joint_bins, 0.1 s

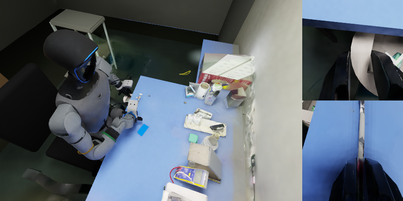R joints -32 -7 65 -6 2 43 33, 128 126 14, -10 72 -68, 99 15 1, 8. L joints 52 3 28 -22 -5 20 -31, 37 267 -30, 58 7 -81, 14 -99 1, 20. Camera 341 -273 782, -16 54 -82, 96 29 1

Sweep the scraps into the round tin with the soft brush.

129 127 129 127 128 128 127 0 128 128 128 128 128 128 128 0
